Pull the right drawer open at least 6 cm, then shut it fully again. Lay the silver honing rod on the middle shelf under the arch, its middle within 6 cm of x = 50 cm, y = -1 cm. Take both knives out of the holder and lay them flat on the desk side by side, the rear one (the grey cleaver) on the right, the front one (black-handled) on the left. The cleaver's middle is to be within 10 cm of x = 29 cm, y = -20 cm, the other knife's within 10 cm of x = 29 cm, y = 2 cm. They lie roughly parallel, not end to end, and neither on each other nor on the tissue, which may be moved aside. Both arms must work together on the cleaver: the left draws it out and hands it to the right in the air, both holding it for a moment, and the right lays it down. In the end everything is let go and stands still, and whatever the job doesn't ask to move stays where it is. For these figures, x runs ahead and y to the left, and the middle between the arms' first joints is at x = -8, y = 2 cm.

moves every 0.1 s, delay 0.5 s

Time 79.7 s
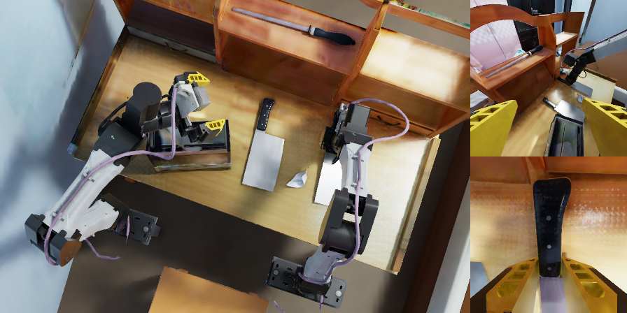C580 R569874330494597525596512476028 L490793336588534533536500407094

R499501495
R499501495
R499501496
R499500496
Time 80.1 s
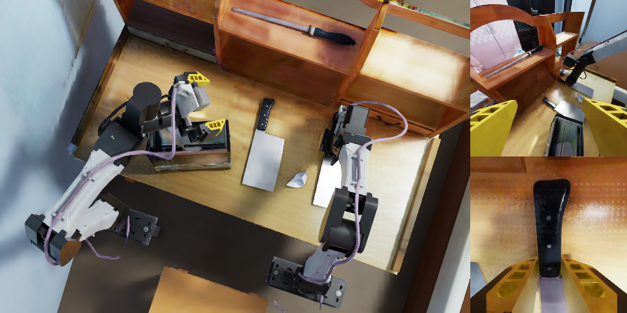C580 R568877328493597522596512475028 L490793336588534533536500407094

R499500496
R499500496
R499501496
R499500497
R499500497
R500500497
R499500497
R499501497
R499500497
R500500497498500500515
R499501497498500500515
R500501497499500500514
R502501500
R503489500
R504476501
R506459494502501497500
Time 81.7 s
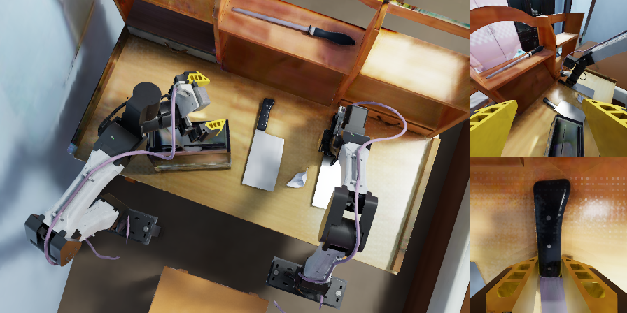C580 R567877327492598520596513475041 L490793337588534534536500407094

R509444493507501495500
R514434489511500493507
R518434486513499492507
R525444478512500491519
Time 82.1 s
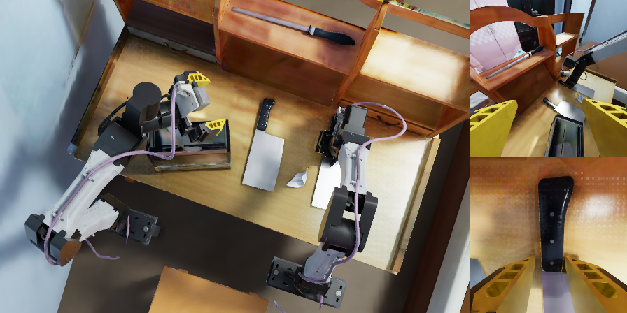C580 R567876325492598517596513474042 L490793336588534534536500407094

R528453471510499491515
R530456469510499491523
R531455470510498491515
R530453471511497490523
